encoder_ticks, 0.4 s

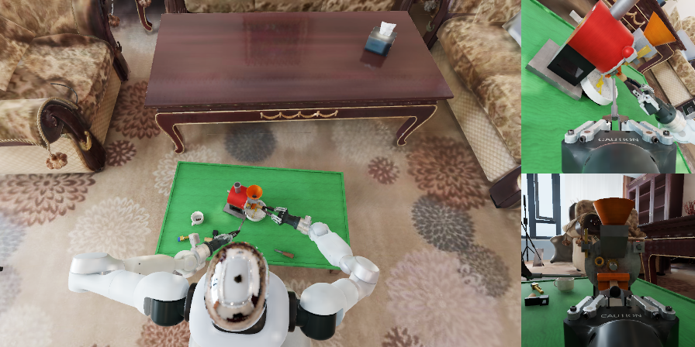R joints -26 52 -42 59 59 40 -45, 504 -38 297, 34 94 -1, 94 -34 1, 19. L joints 27 -21 63 -116 -99 -23 -1, 368 80 311, 64 -65 -40, -23 -67 71, 10. Camera -85 -34 1651, 51 2 -86, 8 -100 2
1750,2639,1566,2714,2716,2500,1540,19,2358,1808,2760,725,924,1791,2042,10

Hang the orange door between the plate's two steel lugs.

1721,2656,1636,2710,2675,2474,1522,0,2358,1808,2760,725,924,1791,2042,0
